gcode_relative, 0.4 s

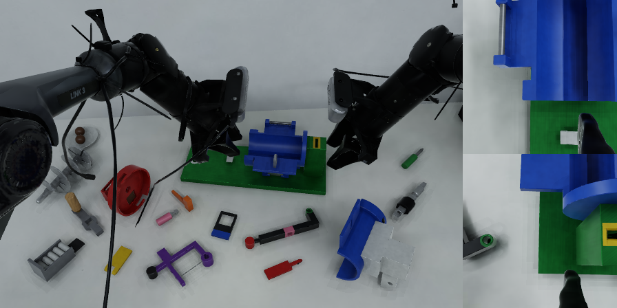R 451 -133 67, 7 50 -86, 99 -16 -1, 45. L 457 41 88, 15 -53 -84, -95 14 -26, 23. Camera -12 20 547, 69 4 -72, 0 -100 -5

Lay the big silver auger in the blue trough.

T1 G91 G1 X0.1 Y-0.4 Z0.3 A0.0 B0.0 C0.0 S45.2
T2 G91 G1 X-0.1 Y0.9 Z0.5 A0.1 B0.1 C0.0 S23.9
